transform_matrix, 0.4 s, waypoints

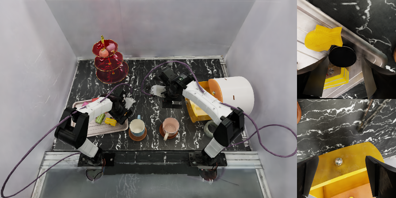R 290 -138 183, 30 6 -95, 95 -5 30, 86. L 235 196 17, 13 -14 -98, -68 -74 2, 59. Camera -168 -4 953, 51 2 -86, 0 -100 -2
right matrix: 0.027 0.952 0.304 0.290 0.997 -0.047 0.059 -0.138 0.070 0.302 -0.951 0.183; gripper: 0.086
left matrix: 0.726 -0.675 0.130 0.235 -0.661 -0.737 -0.142 0.196 0.192 0.017 -0.981 0.017; gripper: 0.059

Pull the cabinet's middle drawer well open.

right matrix: -0.082 0.976 0.201 0.287 0.870 -0.028 0.493 -0.096 0.487 0.216 -0.846 0.205
left matrix: 0.718 -0.673 0.176 0.248 -0.652 -0.739 -0.167 0.192 0.242 0.005 -0.970 0.019
